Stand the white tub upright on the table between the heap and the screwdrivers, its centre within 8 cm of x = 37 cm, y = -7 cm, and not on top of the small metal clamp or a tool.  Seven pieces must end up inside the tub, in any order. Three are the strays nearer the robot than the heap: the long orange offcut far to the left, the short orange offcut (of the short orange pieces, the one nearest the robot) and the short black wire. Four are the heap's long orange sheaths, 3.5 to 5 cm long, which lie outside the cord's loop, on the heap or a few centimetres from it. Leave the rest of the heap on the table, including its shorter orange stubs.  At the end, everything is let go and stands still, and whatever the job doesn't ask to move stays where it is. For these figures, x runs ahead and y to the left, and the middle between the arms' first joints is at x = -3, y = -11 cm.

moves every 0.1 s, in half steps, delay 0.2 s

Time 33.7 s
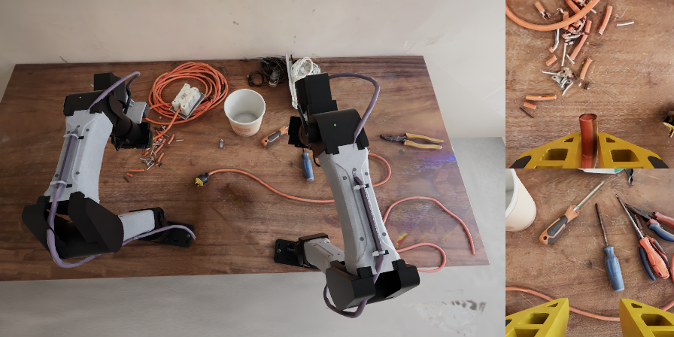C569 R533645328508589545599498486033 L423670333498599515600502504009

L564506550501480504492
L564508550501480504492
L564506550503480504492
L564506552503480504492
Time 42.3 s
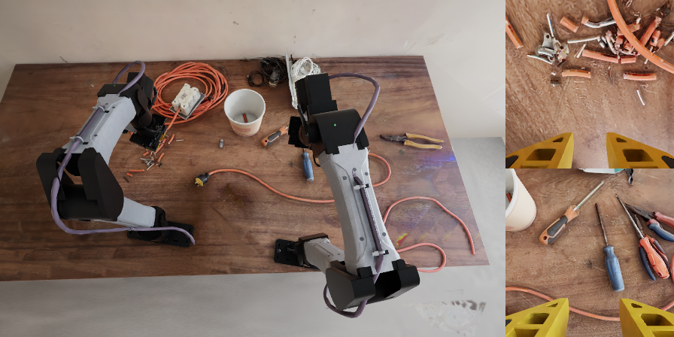C569 R533645328508589545599498486033 L419684338493600499527503596021

L435504465502474489500
L459498477505486491500
L464500482507488493500
L467502484507488493500
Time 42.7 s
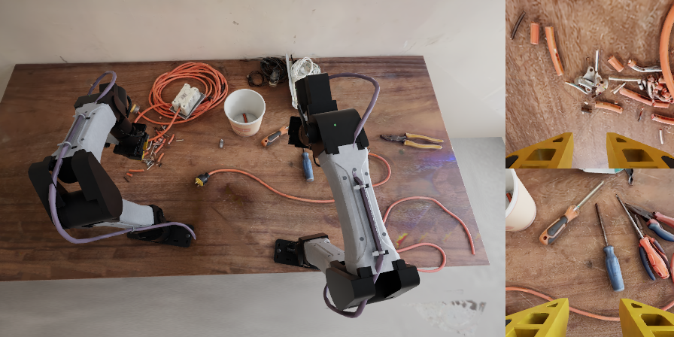C569 R533645328508589545599498486033 L408687332496600495510505599021

L462504478505486493500
L477498486505492495500
L484504493505494495500
L487508494507494495500
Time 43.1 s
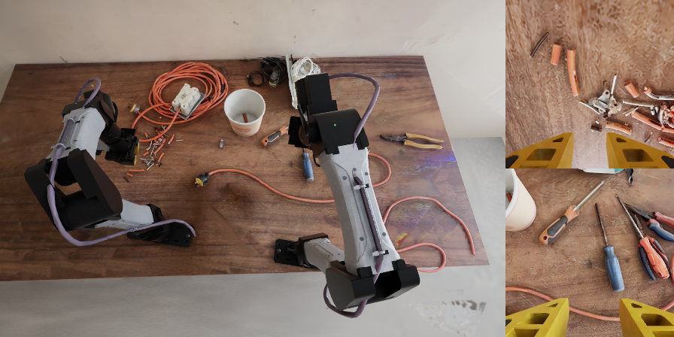C569 R533645328508589545599498486033 L402689329498600495503505600021

L486512492505492495500
L490512492503494493500
L493508495503494493500
L495510495503496493500
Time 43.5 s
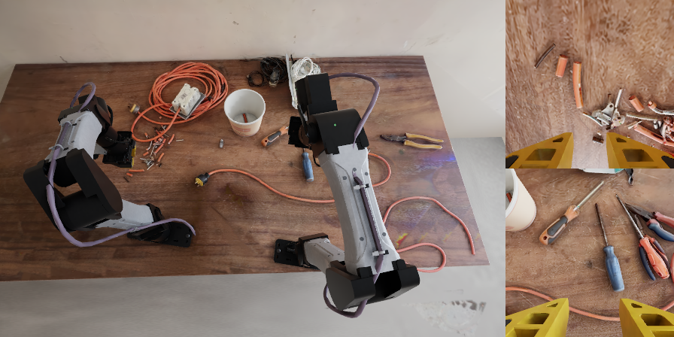C569 R533645328508589545599498486033 L400691328498600496499504600021

L497512496503498495500
L499514496
L500510498
L500504498
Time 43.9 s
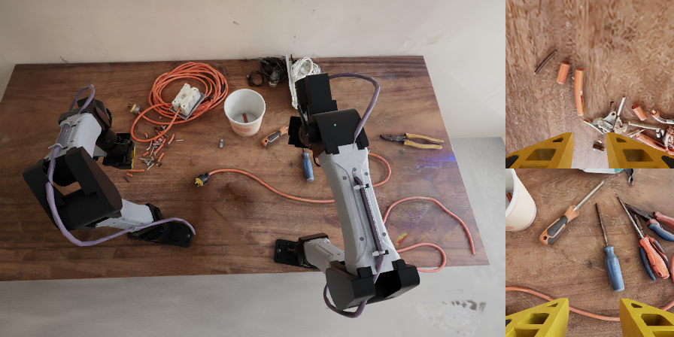C569 R533645328508589545599498486033 L399694328499600496497504600021

hold
L500498498503500495500
hold
hold
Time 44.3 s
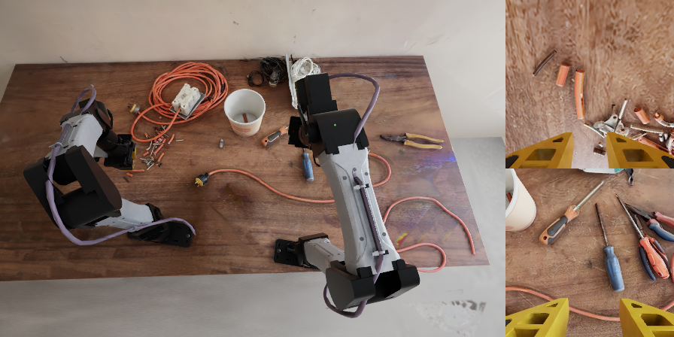C569 R533645328508589545599498486033 L399694327499600495497505600021

hold
hold
hold
hold
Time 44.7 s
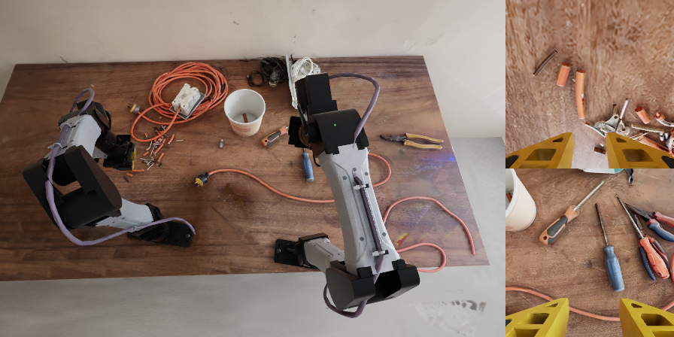C569 R533645328508589545599498486033 L399694327501600496498504600021

hold
L497512494
L494528487504498499500
L495538485
L497536484
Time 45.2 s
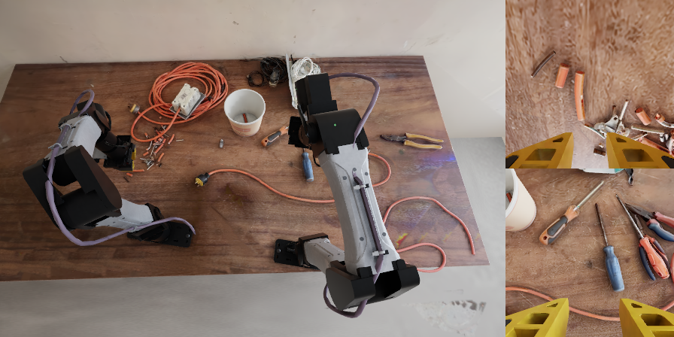C569 R533645328508589545599498486033 L399697327501600497497503600021

L501524492
L501522494
L500522498
L500522498
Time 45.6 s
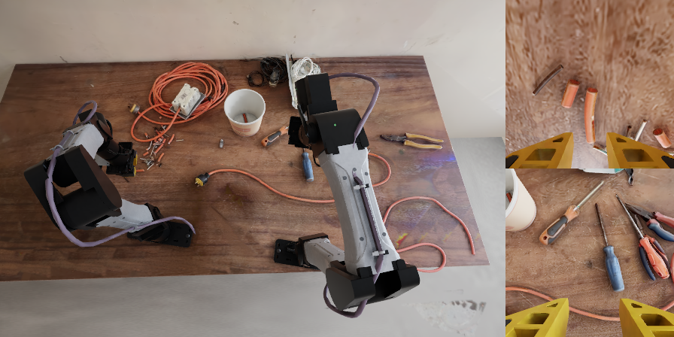C569 R533645328508589545599498486033 L398702325501600499497501600021

L502520498
L501520496
L502522498
L501522496
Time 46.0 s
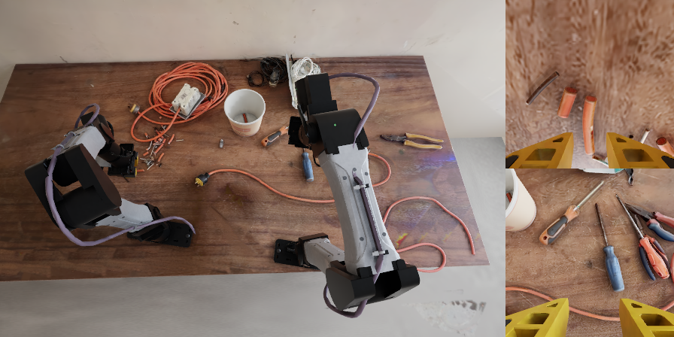C569 R533645328508589545599498486033 L398704325500600499497501600021

L503520495
L503516495
L502512498
L502510498
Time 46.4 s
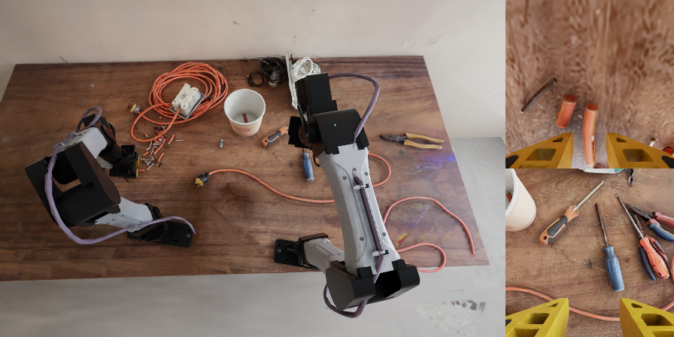C569 R533645328508589545599498486033 L398706325501600499497501600021

L502508498
L502508498
L502508498
L502506498
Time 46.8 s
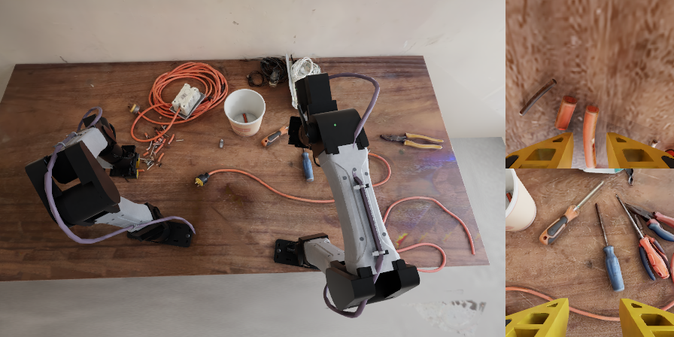C569 R533645328508589545599498486033 L398707325501600499497501600021

hold
hold
hold
L500504500
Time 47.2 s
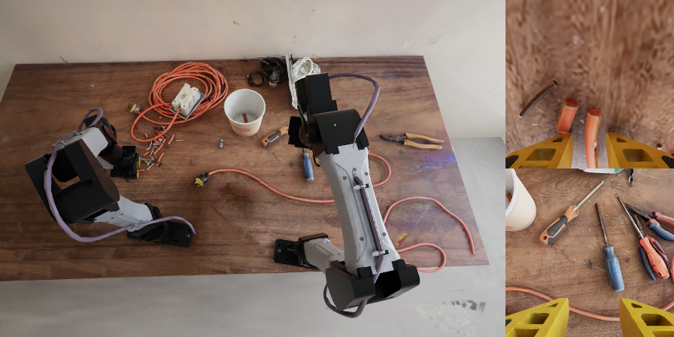C569 R533645328508589545599498486033 L398707324501600498497502600021

L500508500496500501500
L500508500
L500508500
L502508500
L502508500
L502508500
L502508500
L502508500
L502508500
L502508500498500500490
L502508500498500500490
L502508502498500498494
L502508502
L502508502
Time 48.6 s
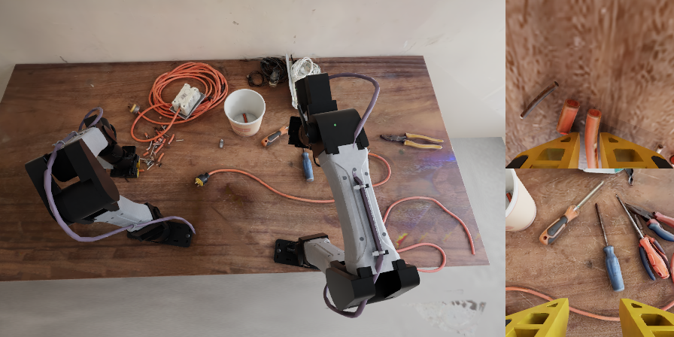C569 R533645328508589545599498486033 L398707324501600498497502600012

L502508502
L502508502498500498488
L502508500498500498488
L502508500498500498494
L502508500498500498494
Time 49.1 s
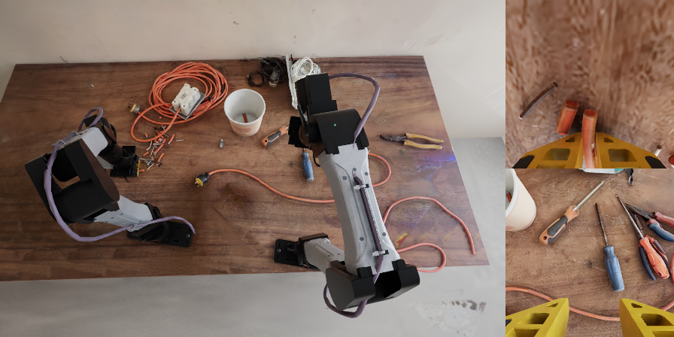C569 R533645328508589545599498486033 L398707324501600498497502600007

L502508500498500498494
L500502502500500500494
L501498504502500502494
L497488509507500505494
L494478513511500506494
L497456509503500504494
L502434500495500497494
L497440509
L486454527509500506494
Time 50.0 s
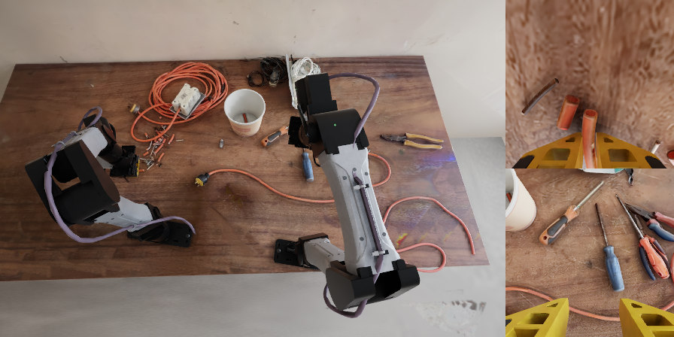C569 R533645328508589545599498486033 L399705322504600493497507600007

L489470520509500506494
L493474516507500505494
L493472517509500506494
L493474517509500506494
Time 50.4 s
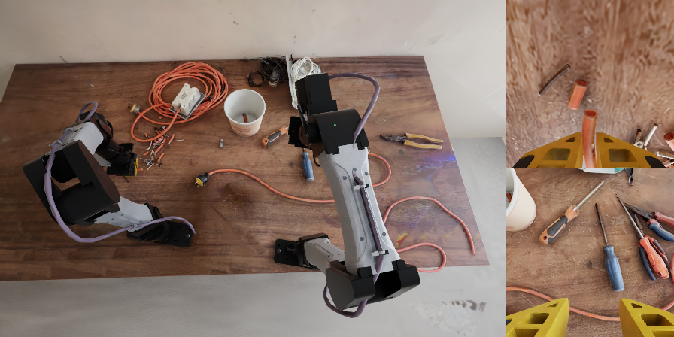C569 R533645328508589545599498486033 L399702323504600494497507600007

L493478516507500505494
L495486507
L498494502
hold
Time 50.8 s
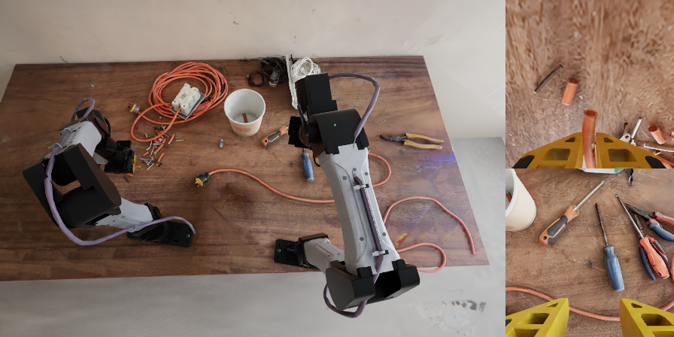C569 R533645328508589545599498486033 L397699325502600497497503600007

hold
L514476508500504502494
L529452517502508502494
L546428532505520507494
L554416539508528509494
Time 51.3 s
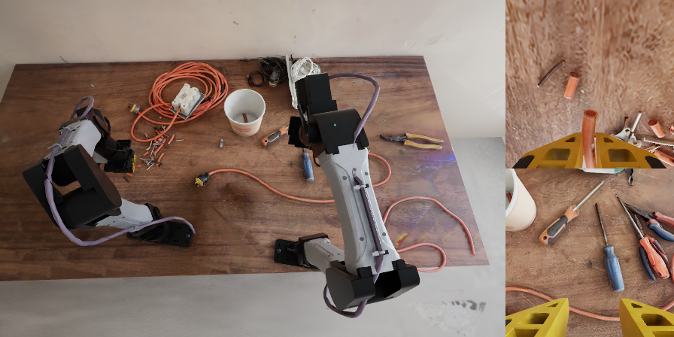C569 R533645328508589545599498486033 L400696326502600496499504600007

L553424537508530509494
L549436534506528509494
L548450532503526508494
L553458533503524508494
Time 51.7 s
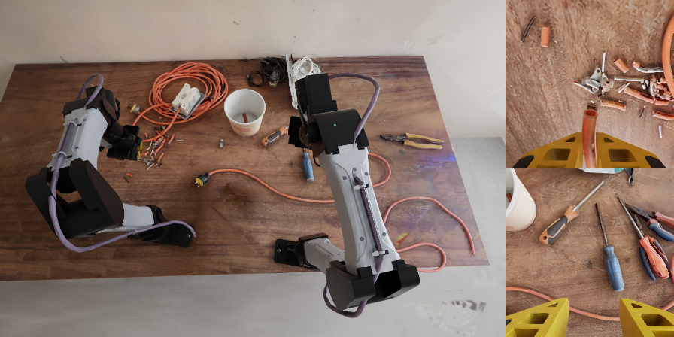C569 R533645328508589545599498486033 L410682332499600500516500599007

L555468537503524508494
L559476536501524508494
L562488538499524508494
L564496538497524509494
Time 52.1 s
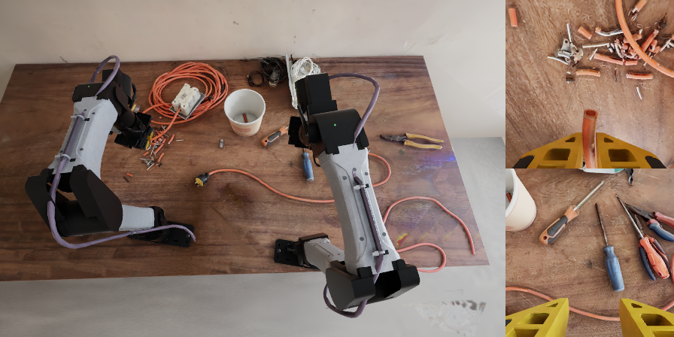C569 R533645328508589545599498486033 L421674338497600505532496595007

L564502538497524509494
L564504539500524510494
L566504539500524510494
L565506537498524511494
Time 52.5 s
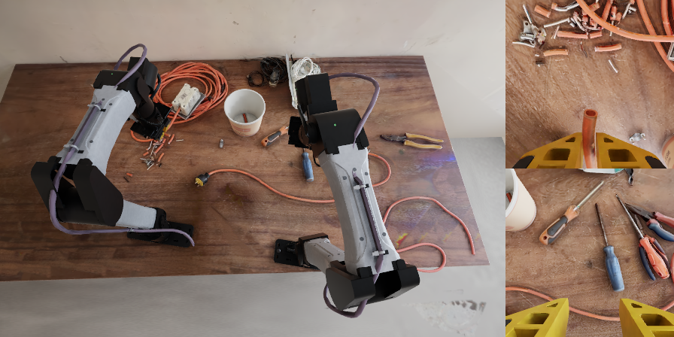C569 R533645328508589545599498486033 L433671344495600508547496588007

L564506539498524511494
L564506539500524510494
L564506539500526510494
L566506539500526512494
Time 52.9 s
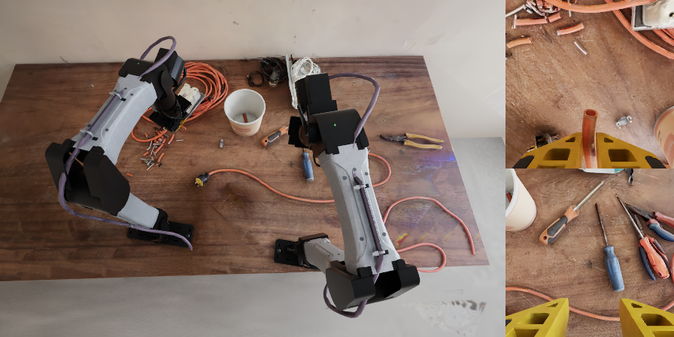C569 R533645328508589545599498486033 L445670350494599510559496580007

L566508541500528512494
L566510541500530512494
L566510541500530512494
L566510541500532512494
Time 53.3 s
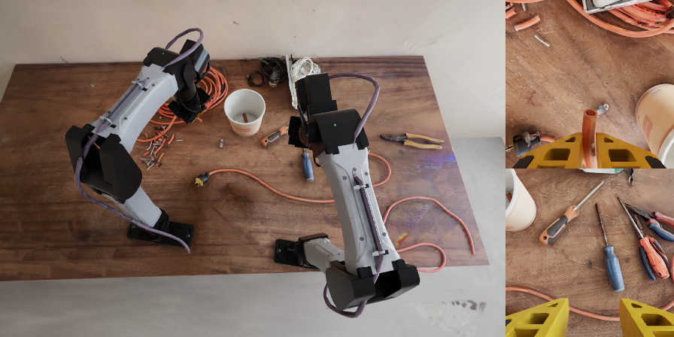C569 R533645328508589545599498486033 L458668357493599514570495571007

L567512543500532512494
L567512543500532512494
L568514541500532514494
L570516540500534514494
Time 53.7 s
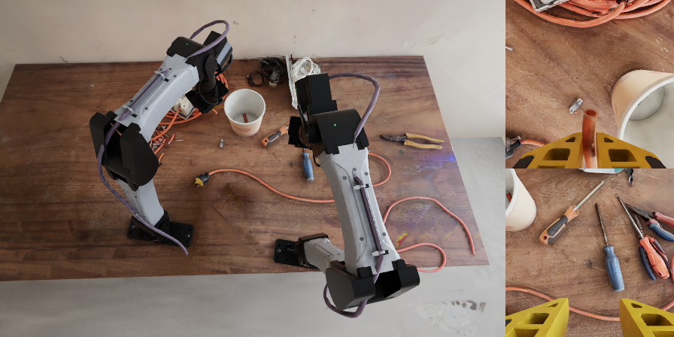C569 R533645328508589545599498486033 L470667363493598517580496560007

L570520542500534514494
L569522545500534514494
L567536543500534514494
L564548539502534514494
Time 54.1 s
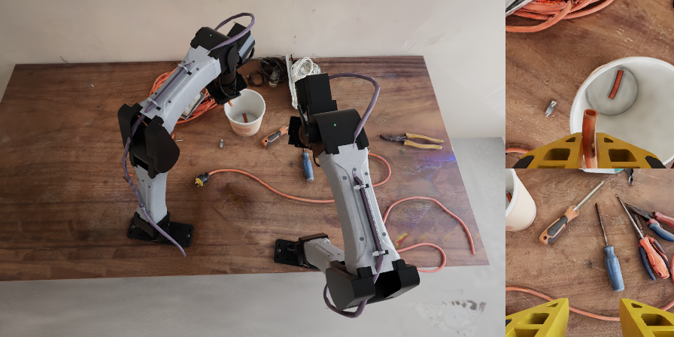C569 R533645328508589545599498486033 L482666370492598520588497547007

L548574528500530514494
L532590521498526513494
L514604510496516513494
L497614496492510514494
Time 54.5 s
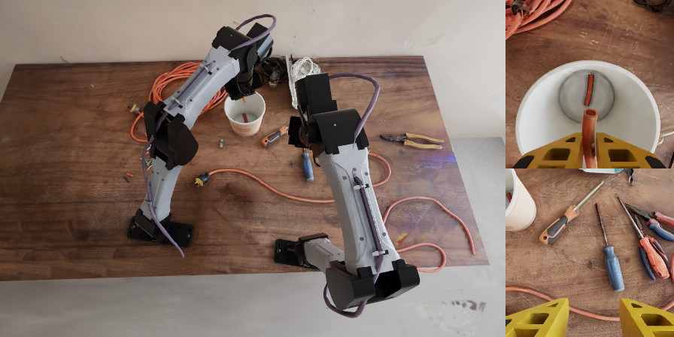C569 R533645328508589545599498486033 L492670376495596526594496534007

L492594489490508514494
L492572489492506512494
L497558494497506509494
L495560493497506509494
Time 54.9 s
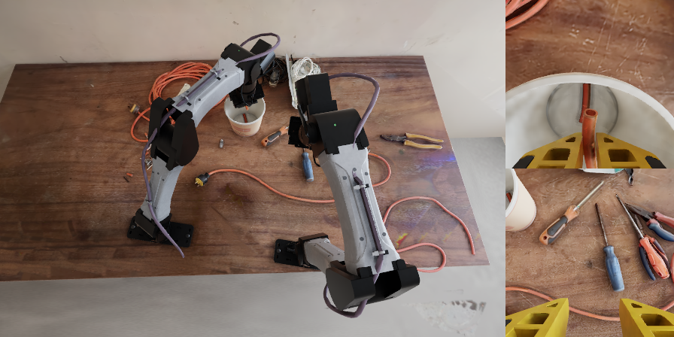C569 R533645328508589545599498486033 L493683376493597524595499532007

L494552489495506509494
L494542491495506509494
L497538492497504507494
L497540492497504507494
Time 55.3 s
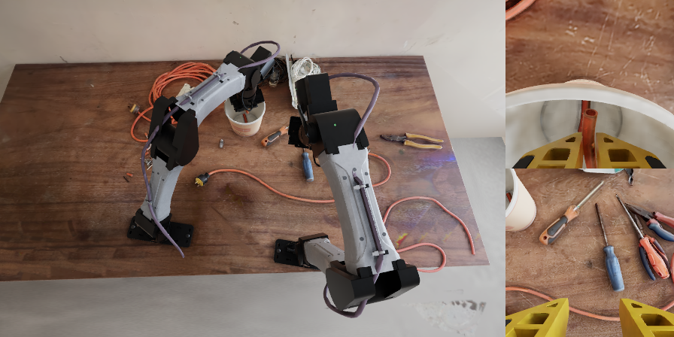C569 R533645328508589545599498486033 L492688377493597524595499532007

L494544489497504507494
L494538489497504507494
L494536489495504509494
L497530492497504507494
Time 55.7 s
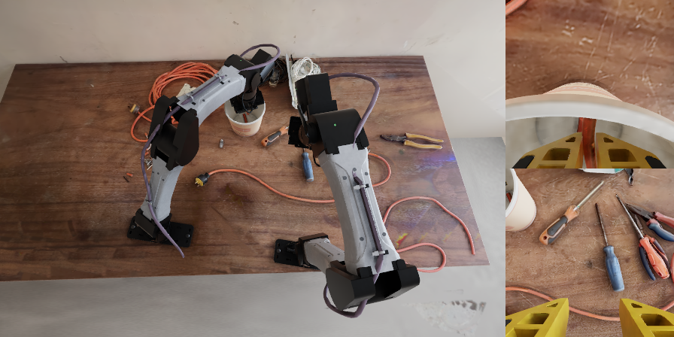C569 R533645328508589545599498486033 L492692376493597524595500532007

L497530492497504507494
L497530492497504507494
L494530491495504507494
L494528491497504507494
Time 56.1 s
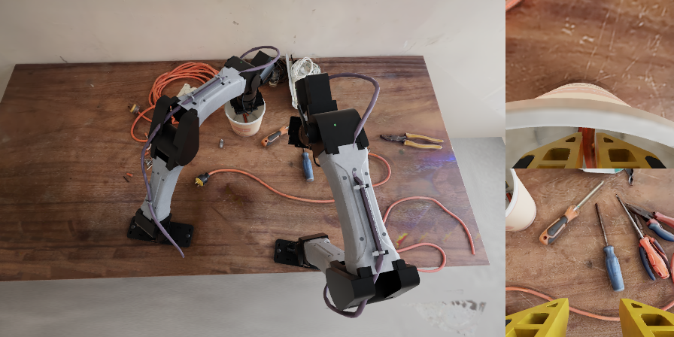C569 R533645328508589545599498486033 L493692377493597524595499532007

L494528491497504507494
L494528489495504507494
L497518492497504507494
L497514496499504504494
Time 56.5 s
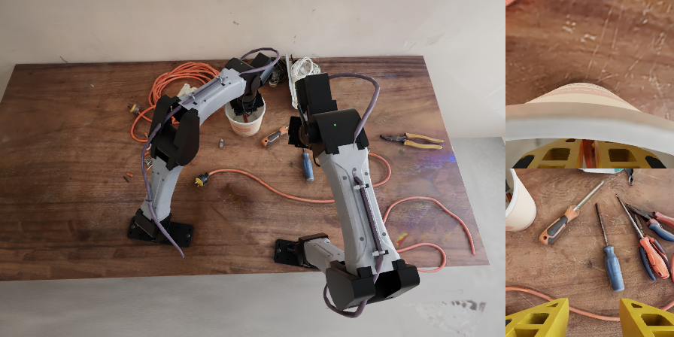C569 R533645328508589545599498486033 L492694376492597524595500531007

L497514496
L498510498
L500506500
L500506500
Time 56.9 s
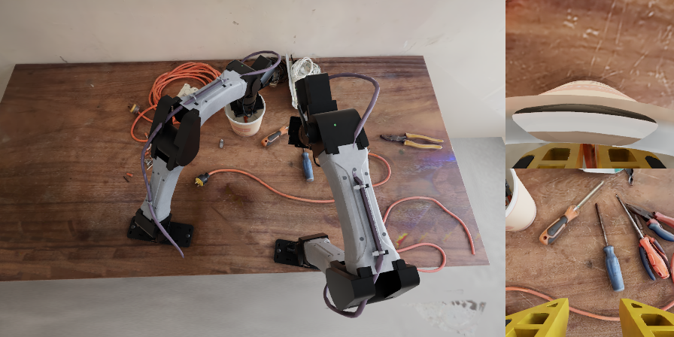C569 R533645328508589545599498486033 L492695375491597523596502529007

L500506500
L500506500
L500506498
L500504500
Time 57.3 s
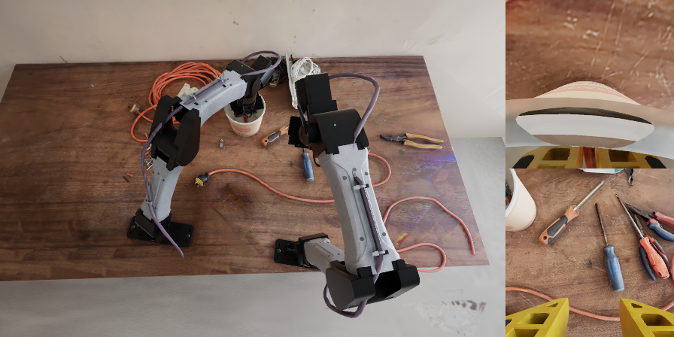C569 R533645328508589545599498486033 L492695376491597524596502529007

hold
hold
hold
hold
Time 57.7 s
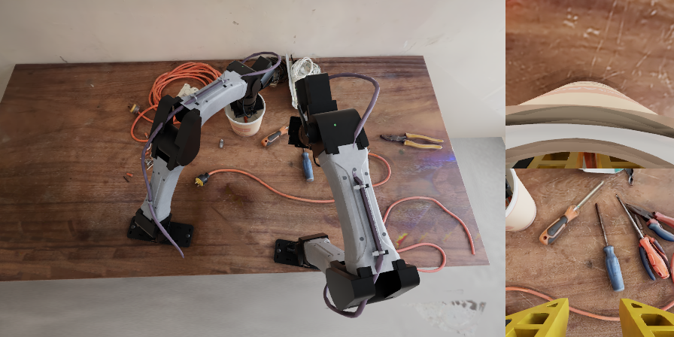C569 R533645328508589545599498486033 L492696375490597523596502529007

hold
L500498500500500500514
L500498500500500500513
L500498500500500500509
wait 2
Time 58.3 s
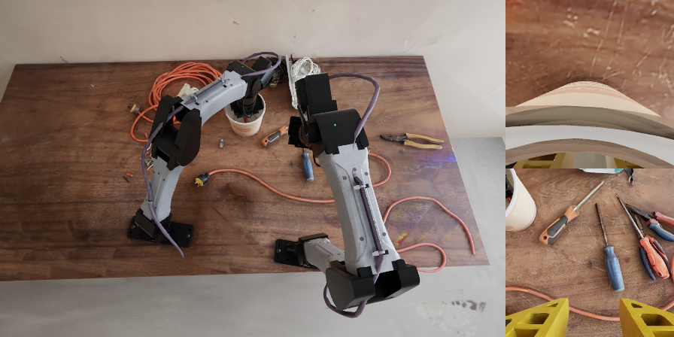C569 R533645328508589545599498486033 L492696375490597523596502529019

hold
L503474504506500497500
L505450505509500492500
L505410505509500492500
L505370505509500494500
L498342511517490493500
L488342510521480494500
